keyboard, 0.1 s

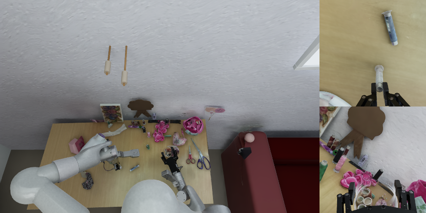R 38 1195 338, -35 -4 93, 78 -57 27, 66. L -263 1234 271, 1 100 0, 30 0 -95, 11. Camera 1314, -1 88 48, 100 1 0

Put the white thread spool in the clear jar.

R> x21 L> d14 r12 w1 i1 q1 l2 x11
